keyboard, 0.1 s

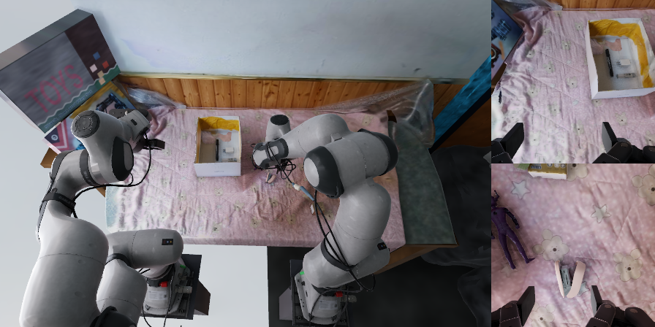R 131 1075 668, 0 100 -1, 91 0 -42, 67. L -345 759 563, 5 88 47, 100 -4 -5, 89. Camera 1157, 1 84 55, 100 -1 0

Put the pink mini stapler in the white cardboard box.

R> d2 f2 s1
